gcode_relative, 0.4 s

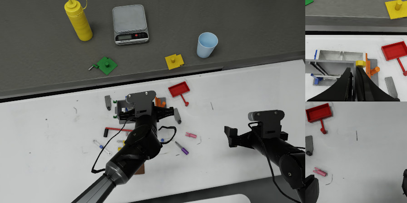R 276 -300 196, 59 1 -81, -5 -100 -5, 98. L 402 -15 193, 71 -10 -70, -7 -100 7, 3. Camera 161 1 794, 38 -5 -92, -14 -99 0

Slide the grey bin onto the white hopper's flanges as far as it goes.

T1 G91 G1 X-3.2 Y-21.2 Z-3.7 A-0.6 B2.0 C-3.6 S98.5
T2 G91 G1 X-11.6 Y-16.3 Z-9.0 A-0.2 B-0.1 C0.1 S0.0
